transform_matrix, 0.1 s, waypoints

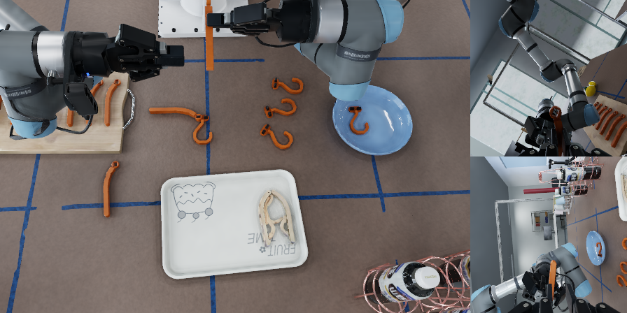R 425 -57 292, 0 100 -4, -10 -4 -99, 23. L 366 14 315, -4 -100 -2, -50 4 -86, 10. Camera 857 -12 814, -41 8 -91, 7 100 6
right matrix: 0.995 -0.102 0.005 0.425 -0.009 -0.039 0.999 -0.057 -0.101 -0.994 -0.040 0.292; gripper: 0.023
left matrix: -0.865 -0.501 -0.036 0.366 0.021 0.036 -0.999 0.014 0.502 -0.865 -0.021 0.315; gripper: 0.010

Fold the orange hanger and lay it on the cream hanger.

right matrix: 0.986 0.165 -0.015 0.414 0.045 -0.179 0.983 -0.091 0.159 -0.970 -0.184 0.248; gripper: 0.024
left matrix: -0.792 -0.611 -0.011 0.370 -0.097 0.143 -0.985 0.058 0.603 -0.779 -0.172 0.295; gripper: 0.000
